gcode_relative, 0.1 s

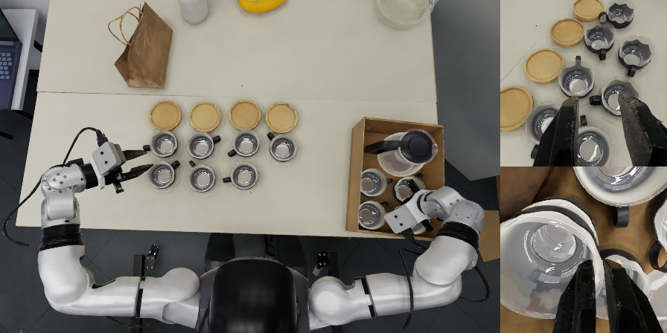R 195 -377 86, -1 0 -100, 84 55 -1, 4. L 274 248 212, 41 -72 -56, -87 -49 1, 26. Camera 142 1 896, 18 2 -98, 3 -100 -1

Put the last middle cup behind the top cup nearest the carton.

T1 G91 G1 X-0.6 Y-0.4 Z-0.3 A0.0 B0.1 C-0.2 S0.0
T2 G91 G1 X0.0 Y0.0 Z0.0 A0.0 B0.0 C0.0 S26.8
